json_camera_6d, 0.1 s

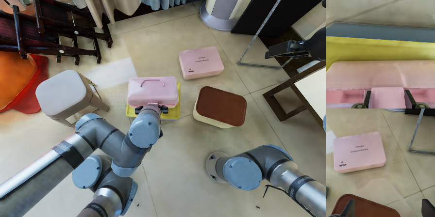R 374 -170 406, 1 -19 98, 100 0 -1, 88. L -49 -9 614, -1 -22 98, -100 2 -1, 48. Camera 766, 0 -31 -95
{"right": {"position": [0.374, -0.170, 0.406], "rotation": [0.001, -0.982, -0.187, 1.000, 0.004, -0.014], "gripper": 0.088}, "left": {"position": [-0.049, -0.009, 0.614], "rotation": [0.020, 0.975, 0.220, -1.000, 0.023, -0.010], "gripper": 0.048}}

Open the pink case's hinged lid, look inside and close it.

{"right": {"position": [0.374, -0.170, 0.406], "rotation": [0.001, -0.982, -0.187, 1.000, 0.004, -0.014], "gripper": 0.088}, "left": {"position": [-0.050, -0.020, 0.594], "rotation": [0.021, 0.994, 0.104, -1.000, 0.022, -0.011], "gripper": 0.007}}
